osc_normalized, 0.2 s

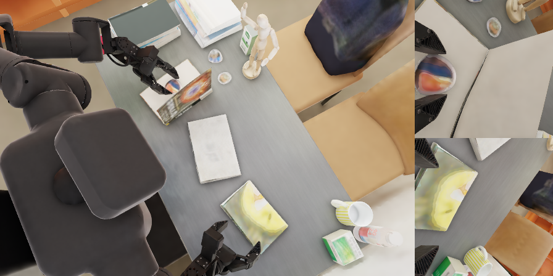R 248 -253 148, 78 13 -62, 45 -80 40, 108. L 274 317 51, 46 -55 -70, -76 -65 0, 64. Camera 175 -134 1057, 11 20 -97, 88 -48 0

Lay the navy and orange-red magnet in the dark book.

[0.000, 0.000, 0.000, 0.000, 0.000, 0.000, -0.99, 0.001, -0.006, -0.083, 0.000, 0.000, 0.000, 0.14]
